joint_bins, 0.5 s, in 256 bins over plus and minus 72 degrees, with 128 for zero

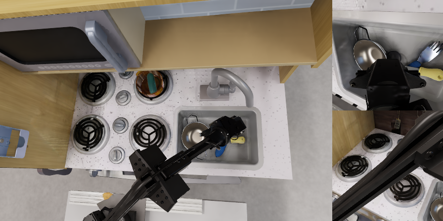R joints -49 50 -10 15 70 -62, 262 -250 37, -4 38 -92, 8 -92 -39, 23. Camera 151 -249 767, 25 19 -95, 6 -98 -18

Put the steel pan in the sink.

130 101 155 124 112 137 105
